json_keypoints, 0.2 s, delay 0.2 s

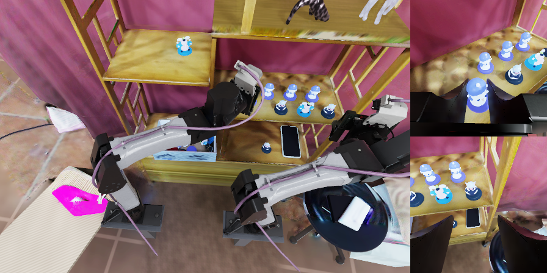R 212 -433 385, 97 -12 -21, -13 -99 -1, 71. L 321 -166 380, 82 -57 -4, -58 -82 -2, 29. Camera -196 -47 900, 54 3 -84, 8 -100 1
{"right": {"points": [95.9, -418.8, 410.9, 218.0, -388.5, 385.9, 206.4, -478.4, 384.8]}, "left": {"points": [222.7, -97.1, 384.3, 306.7, -186.1, 379.1, 334.9, -146.0, 380.1]}}

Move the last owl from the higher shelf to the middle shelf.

{"right": {"points": [95.9, -418.7, 410.7, 218.1, -387.8, 385.8, 206.4, -478.7, 384.6]}, "left": {"points": [267.5, -109.7, 359.7, 367.9, -177.3, 356.7, 382.7, -147.1, 357.0]}}
